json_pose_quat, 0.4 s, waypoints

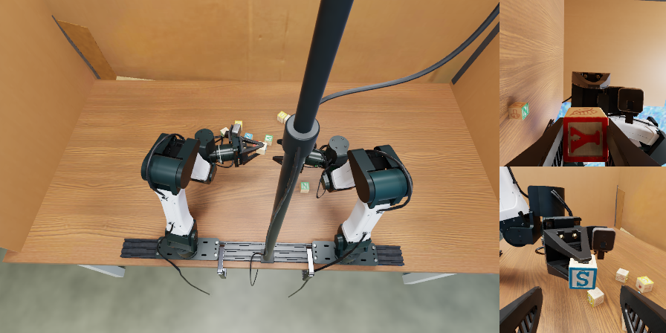R 290 -37 170, 23 97 -1, 97 -23 0, 62. L 303 26 159, 19 -98 -1, 4 -1 100, 29. Camera -196 30 930, 49 3 -87, 3 -100 -1
{"right": {"position": [0.290, -0.037, 0.170], "rotation": [0.438, -0.558, -0.440, -0.551], "gripper": 0.062}, "left": {"position": [0.303, 0.026, 0.159], "rotation": [0.700, 0.707, 0.082, 0.051], "gripper": 0.029}}

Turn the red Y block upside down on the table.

{"right": {"position": [0.292, -0.035, 0.169], "rotation": [0.434, -0.566, -0.429, -0.554], "gripper": 0.060}, "left": {"position": [0.303, 0.026, 0.167], "rotation": [0.702, 0.706, 0.071, 0.062], "gripper": 0.000}}
